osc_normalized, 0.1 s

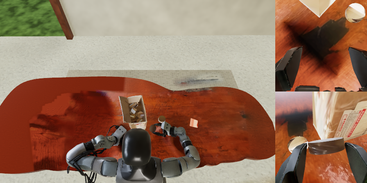R 280 -97 83, 24 92 -30, 97 -25 3, 50. L 213 111 95, 43 -38 -82, -66 -75 0, 66. Camera -127 -7 1117, 57 2 -82, 2 -100 -2

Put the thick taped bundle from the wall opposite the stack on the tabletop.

[-0.007, 0.002, -0.023, 0.003, 0.002, -0.003, 0.05, 0.000, 0.000, 0.000, 0.000, 0.000, 0.000, -0.62]
